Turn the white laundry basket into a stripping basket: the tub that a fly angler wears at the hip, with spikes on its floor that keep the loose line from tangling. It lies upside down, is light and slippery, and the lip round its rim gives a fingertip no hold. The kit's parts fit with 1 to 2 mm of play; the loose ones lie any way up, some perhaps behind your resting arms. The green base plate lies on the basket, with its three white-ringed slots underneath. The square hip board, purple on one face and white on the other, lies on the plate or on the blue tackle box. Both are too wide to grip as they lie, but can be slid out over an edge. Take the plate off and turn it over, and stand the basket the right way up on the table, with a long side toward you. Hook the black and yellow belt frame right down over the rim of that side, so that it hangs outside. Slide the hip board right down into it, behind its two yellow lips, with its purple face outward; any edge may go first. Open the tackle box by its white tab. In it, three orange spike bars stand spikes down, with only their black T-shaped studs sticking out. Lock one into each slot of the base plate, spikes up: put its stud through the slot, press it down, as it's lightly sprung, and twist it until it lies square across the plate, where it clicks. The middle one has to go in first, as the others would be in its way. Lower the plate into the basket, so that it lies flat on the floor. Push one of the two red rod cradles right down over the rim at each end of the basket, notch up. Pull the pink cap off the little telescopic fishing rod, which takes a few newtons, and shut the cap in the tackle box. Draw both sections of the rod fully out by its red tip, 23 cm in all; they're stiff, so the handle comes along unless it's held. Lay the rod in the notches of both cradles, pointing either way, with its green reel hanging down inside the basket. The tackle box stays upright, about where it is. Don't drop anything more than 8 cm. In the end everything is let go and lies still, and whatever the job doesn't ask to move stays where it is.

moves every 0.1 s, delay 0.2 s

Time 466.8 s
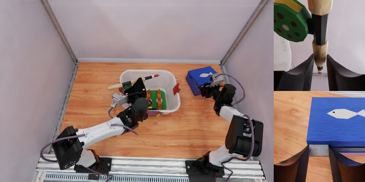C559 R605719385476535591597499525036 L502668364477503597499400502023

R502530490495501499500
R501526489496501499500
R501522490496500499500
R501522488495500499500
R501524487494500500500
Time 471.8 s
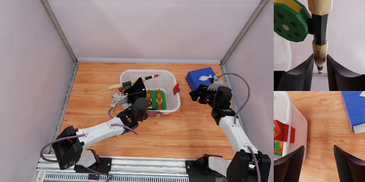C559 R583703366475545586592538506058 L502668364477503597499400502023

R482464500499511514496
R481463500499510514500
R480460500500511515500
R479459500500511515500
R478460499499511516500
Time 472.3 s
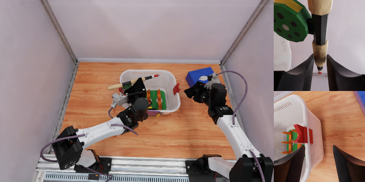C559 R574698365475548584585552495055 L502668364477503597499400502023

R479460499499511516500
R481461499499511515500
R483464499499511514500
R482464499499511514500
R482465499499511515500
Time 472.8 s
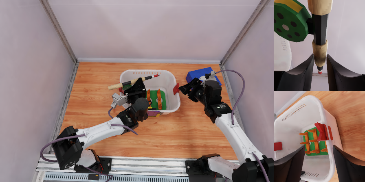C559 R564690364475549584575565485055 L502668364477503597499400502023

R480465499499512516500
R479465500498512516500
R479466500498512516500
R480467502497512516500
R483470501497511515500
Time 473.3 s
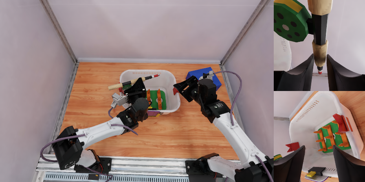C559 R555683362474549583562575476055 L502668364477503597499400502023

R484471501497511514500
R483471501497511514500
R481469500497511515500
R480468500497512516500
R480468500497512516500
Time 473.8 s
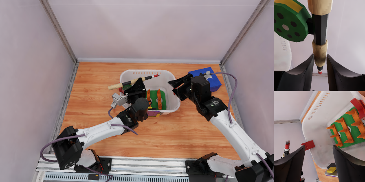C559 R545676362473550582547582466055 L502668364477503597499400502023

R481468500497512516500
R482469500497512516500
R481469500496512516500
R480468499496512517500
R487473501498511513500
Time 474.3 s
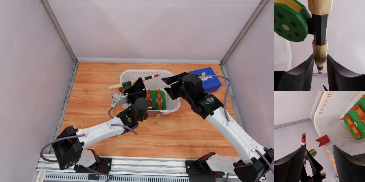C559 R535669361471550582529586457055 L502668364477503597499400502023

R497480501499509508500
R505485503501507504500
R506486503502506503500
R505485503503504502500
R505485503503504502500
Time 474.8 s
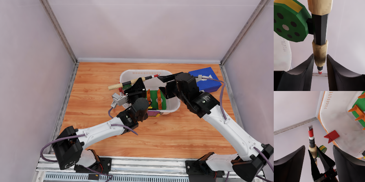C559 R530666360471551581517586452055 L502668364477503597499400502023

R504485503503503501500
R504485503503503501500
R504485503503503501500
R504484503503503501500
R504484503503503502500
R504485502503503502500
R504490502503503501500
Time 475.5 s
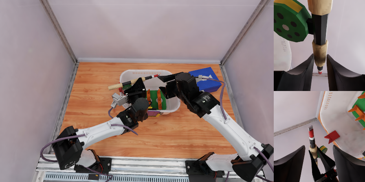C559 R530665360472551581516586451055 L502668364477503597499400502023

R504491502502503501500
R503490502502503501500
R503491501502502501500
R503491501502502501500
R503490501503502501500
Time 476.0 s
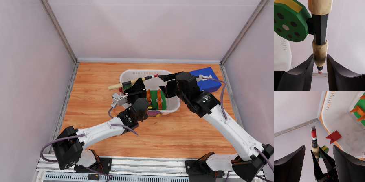C559 R530665360472551582515586452055 L502668364477503597499400502023

R503490501502502501500
R503490501502502501500
R503490501502502501500
R502490501503502501500
R502490501503502501500
R502491501
R502491501
R501491500
R501491500
R497495510502501501491
R493499518503500501491
R492499519503500501493
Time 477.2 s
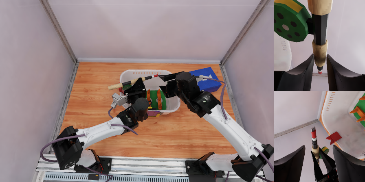C559 R530665361474551582515586452053 L502668364477503597499400502023

R492500522503500502500
R493495520505500502500
R494491519506499503500
R493489517506499503500
R494489516506499503500
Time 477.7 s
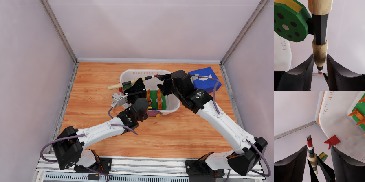C559 R528670366475553581516585449046 L502668364477503597499400502023

R494488514505498502500
R495490513505498502500
R495490513505498502500
R496490512505498502500
R497490511505498502500
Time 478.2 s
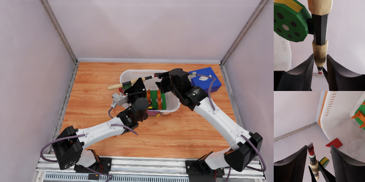C559 R526671370475552581515585450046 L502668364477503597499400502023

R497488509505499502500
R497486506505498502500
R498486505505499502500
R498486505505499502500
R499486505505499501500
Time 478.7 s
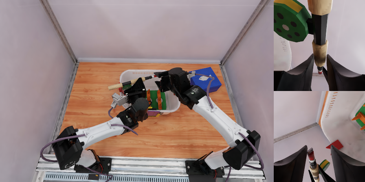C559 R526672372475552582515585450046 L502668364477503597499400502023

R499486505505499501500
R499487505505499501500
R499487505504499501500
R499487505504499501500
R499487505504499501500
R499489504504499501500
R499490504504499501500
R499491504504499501500
R500491504504499501500
R500492504503499501500
R500492503503499501500
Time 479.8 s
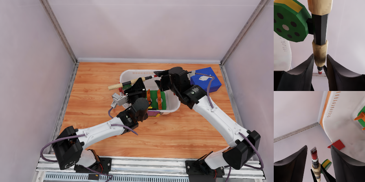C559 R526671372474551582514586451046 L502668364477503597499400502023

R499493503503499501500
R499492502503499501500
R499493502503499501500
R499493503503499501500
R500493503503499501500
R500493503503499501500
R499493503503499501500
R499493502503499501500
R499493502
R500493503503499501460
R500493503503499501460
R500493503503499501468
R500496501501499500490
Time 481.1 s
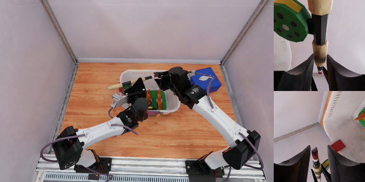C559 R526670373474550583514587452022 L502668364477503597499400503023

R500496501501499500490
R500496501501499500490
R500496500
R499496500
R499497500
R499497500
R507497503 L495499499
R515497506 L490499497500499499490
R520497507501500499490 L486499496
R525497508 L481499494
R527497508 L479498493500499500490
R530496508502503500490 L479497493
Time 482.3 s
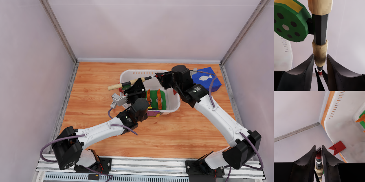C559 R528670375473550582515587453011 L501668364476503597499400503023

R532496507502503500490 L480497493500499500490
R533497507502504500490 L480497493
R534499507502505500490 L480498493500499501490
R534499507502505500490 L480498494
R534499508502505500490 L479498494500498501490
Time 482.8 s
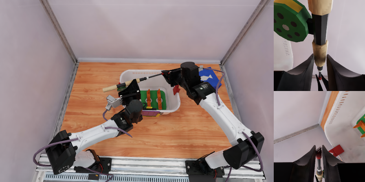C559 R537669378472550582516587453011 L495668362475503597498400502023

R534500509502506500490 L478498494
R534500509502506499490 L477498494
R534500509502506499490 L476498494499497501490
R537500510502507499490 L475498494499497501490
R539500510502507499490 L475498494500496501490
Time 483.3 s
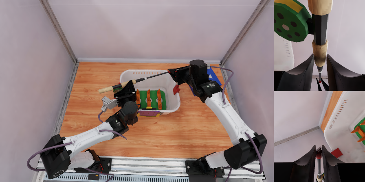C559 R545669380472549582516587453011 L490668360475502597498400502023

R539500510502507498490 L474499494500496500490
R539500511502508498490 L474499494500495500490
R532500509502508498490 L477498496500495500490
R530500509502508498490 L477499496500495500490
R530500509502508498490 L477499497500495500490
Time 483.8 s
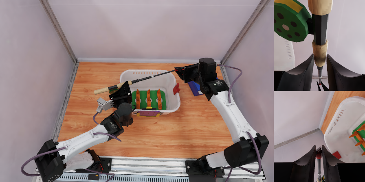C559 R554669383472549583515587453011 L485668358475503597499400502023

R531500510502508498490 L476499497500495500490
R528500509502508498490 L478499497500494500490
R525500508502508498490 L479499497500494500490
R524500509502508498490 L480499497500494500490
R525500509502508498490 L478499497500494500490
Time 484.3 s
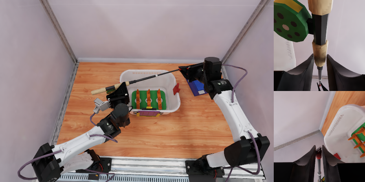C559 R559669384473549583515587453011 L482668358476503597499400503023

R527500510502508498490 L477499497500493500490
R527500510502508498490 L477499497500493500490
R525501510502508497490 L478500498500493500490
R524501510502508497490 L478500498500493500490
R524501510502508497490 L478500498500492500490
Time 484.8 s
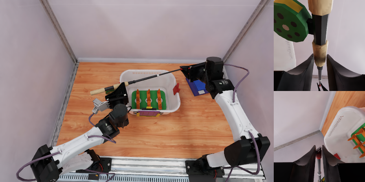C559 R561669384473549583515587453011 L481668357477503597499400503023

R525501510502509497490 L478500499500492501490
R525501511502509497490 L478500499500492501490
R524501511502509497490 L478500499500492500490
R524501511502509497490 L478500499500492500490
R524501510502509497490 L478500499500492500490
R524501510502509497490 L478500499500492501490
R517501508501506498490 L484500499500494501490
R510500505501504499490 L489500499500496501490
R505500503501502500490 L493501499500498500490
R500500501501500500490 L497501500500500500490
R500500501501500500530 L497501500
R501500501501500500530 L497501500
R501500501501501500527 L497501500
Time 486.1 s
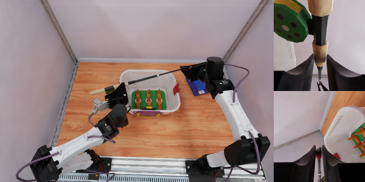C559 R561669384472549583515587454012 L481668357478503597499400503023

L497501500
L497502500
R502500501 L498502499
R502500501 L498503499
R505494490 L499503500
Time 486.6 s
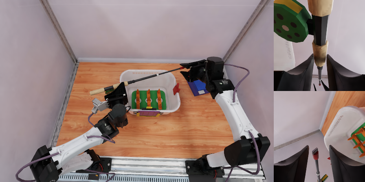C559 R561669384472549583515587454039 L481667357477502597498400502023

R509488479 L499503500
R513482467 L499503500
R515478456500500499500 L499503500
R511485461 L499503500
R509499467497496494500 L499503500
R509514475495494490500 L499502499
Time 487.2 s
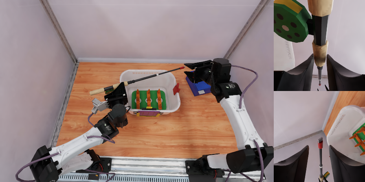C559 R565661378475545586513589457039 L481667357477502597498400502023

R511524477494492485500
R513524476495491483500
R515521474496491482500
R514518473497490481500
R514518473498490480500 L510494505498503502490
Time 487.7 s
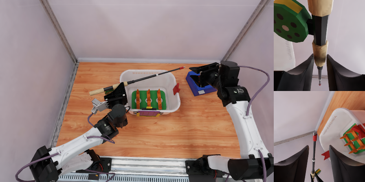C559 R570662372478548585526587457039 L480667357477503597498400502023

R514520473497489480500 L519486510496505502490
R514521473497489480500 L530482519493509502490
R514520474497490480500 L538479527492512502490
R509517478497491485500 L532489523492511502490
R509517478497491485500 L528502519491510503490
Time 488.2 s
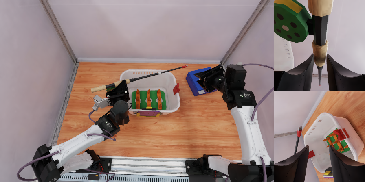C559 R577665366482552583549578461039 L484663360480505598499400504023

R511517478497491484500 L525508516491510503490
R513519476497491483500 L529512522490511502490
R514518476497491483500 L533515527489513500490
R510516478497492485500 L531516524490512500490
R509515479497492486500 L532524517489512499490
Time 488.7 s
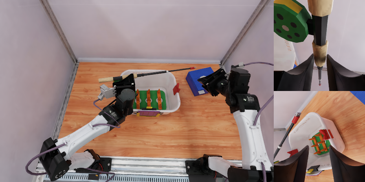C559 R582668360486555582565568466039 L493663368489514598503401514023

R510517480497492485500 L533528510489512498490
R510517481497493487500 L529524508491510497490
R512517480497493485500 L522523506494507497490
R514517479497493484500 L516521505497505496490
R515518477498492482500 L510520504499503496490
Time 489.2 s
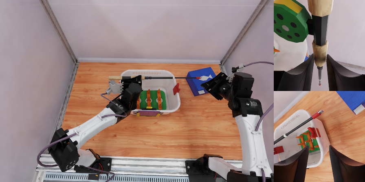C559 R587671356489556582578556472039 L503676373502528596507404528023

R517519476498492481500 L507524504500502497490
R517518476498492480500 L506519505
R517517478498492480500 L506508505502500497490
R517518479497492480500 L506497505503500497490
R517519479497492481500 L505493505503500496490
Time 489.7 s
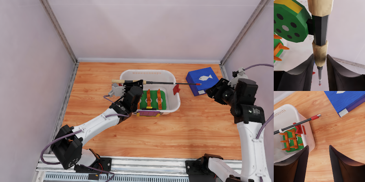C559 R593674350495557582590539479039 L504685372505532595508406532023

R517519479497492481500 L504495504502500497490
R515517480497492483500 L504496504502500497490
R511514484497493486500 L504496504502500498490
R508513487497494488500 L504496504
R506514488497494490500 L504496504
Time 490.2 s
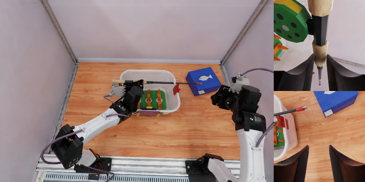C559 R600677344502556583597518485039 L505685373505531595507405531023

R505514488497495491500 L504496504502500498490
R506512489497496492500 L504497504
R505510490498496493500 L504497503
R505511490498496493500 L503498503
R503511491498496495500 L503498503
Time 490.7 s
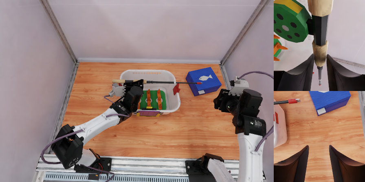C559 R603679341505556582599506490039 L505685373505531595506405531023

R500509494498497497500 L503498503
R498507496498498498500 L503499503
R498507497 L503499503
R497507497 L503499503
R497507497 L503499503
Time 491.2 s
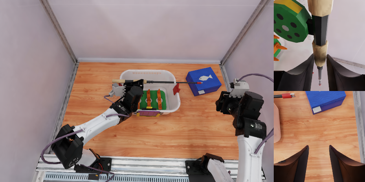C559 R605680339507556582600500491039 L505684373505531595506405530023

R497507497 L503499503
R496507497 L503499502
R496507497 L502498501
R496507497 L501496501
R496507497 L501496500
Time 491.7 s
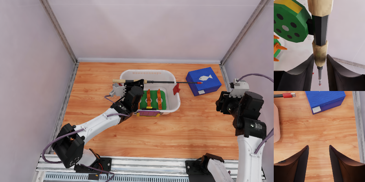C559 R605680339507556582600500491039 L506685374505530595506405530023

R496507497 L501496500
R496506498 L501496500
R497504498 L501496500
R498503499 L501496500
R499502498 L501496500
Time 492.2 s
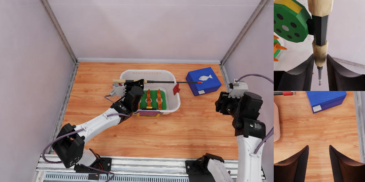C559 R605681339507557582600500492039 L506685374505530595506405530023

R499502498 L501497500
R499502498 L501497500
R499502499 L501497500
R499502499 L501496500
R499502499 L501497500
R499502499 L501497501
R499502499 L501497500
R499502499 L501497500
R499502499 L501497500
R499502499 L501497500
R499502499 L501500500
R499502499 L501503500
L501505501
L500509500
L500513500
L499516499
L499518498
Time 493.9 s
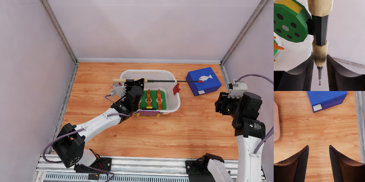C559 R604682339506558581600500492039 L506684374506529596504404528023

L499519498
L499518498
L499518499
L499518498
L499516498
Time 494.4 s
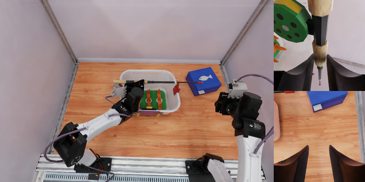C559 R604682339506558581600500492039 L506687374506529596504404528023

L499516498
L499516498
L499516498
L499518498
L498518498
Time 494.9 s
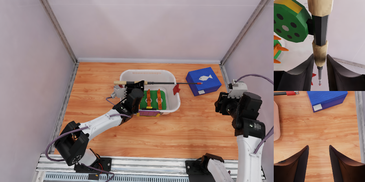C559 R604682339506558581600500492039 L506690374506528596504404528023

L498516498
L498517498
L499516498
L499516498
L498517498
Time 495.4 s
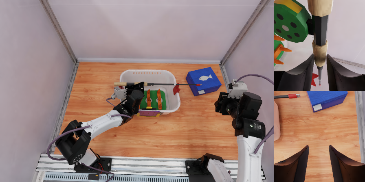C559 R604682339506558581600500492039 L506693374506528596504404528023

L498517498
L498516497
L498517498
L498518497
L498518497
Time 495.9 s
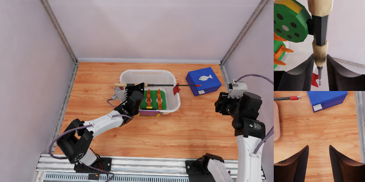C559 R604682339506558581600500492039 L507695374506528596503404528023

L498521497497500502490
L498522497497500502490
L497523497497500503490
L497527496496500503490
L500500500500500500490
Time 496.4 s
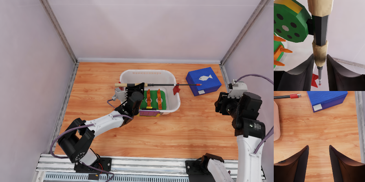C559 R604682339506558581600500492039 L507696375506526596501403526023

L500500500500500500490
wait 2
L500503498498500502490
L500504497498501502490
L499506496497501503490
L499507495496501504490
L499508494495501505490
L498509493494501506490
L497510493494501506490
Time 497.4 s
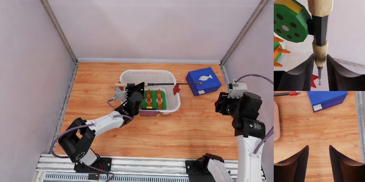C559 R604682339506558581600500492039 L507695375506524597500403524023

L497511492494501507490
L497510492494501506490
L497510492495501506490
L497509492495501505490
L497509492495501505490
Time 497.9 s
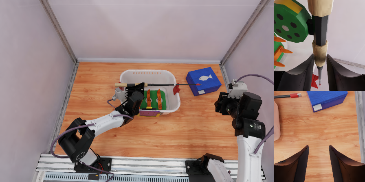C559 R604682339506558581600500492039 L507696375505526596502404526023

L497509492495501505490
L497509492496501505490
L498509493496501504490
L498508493496501504490
L498509493496501504490
